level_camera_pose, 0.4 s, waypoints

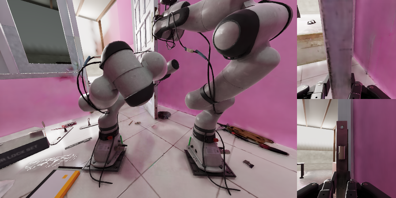R 92 -382 920, -31 -27 91, 95 0 32, 21. L 71 77 986, -31 31 90, 95 1 32, 39. Camera 537, -1 28 96, 100 2 0
R523405480469473591595500532021 L518519496469531590595501532039

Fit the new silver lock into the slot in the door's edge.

R520404487469477592595501532000 L517518497469531590595501532000
